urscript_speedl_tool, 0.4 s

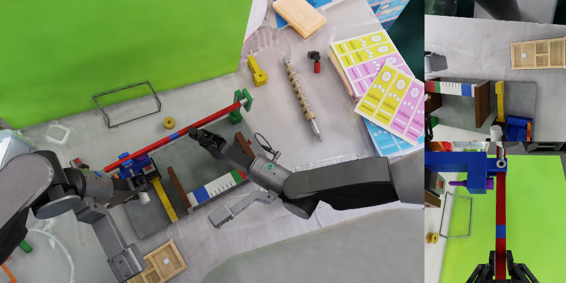R -38 753 286, -84 3 54, -2 -100 2, 16. L -144 748 161, 29 94 17, -83 34 -45, 15. Camera 928, 0 94 34, 100 0 0

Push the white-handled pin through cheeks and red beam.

speedl(in_tool([0.000, 0.000, 0.000, 0.00, 0.00, 0.00]), a=5) # right
rq_move(255) # right
speedl(in_tool([-0.007, 0.000, 0.000, 0.01, 0.03, -0.01]), a=5) # left
rq_move(255) # left
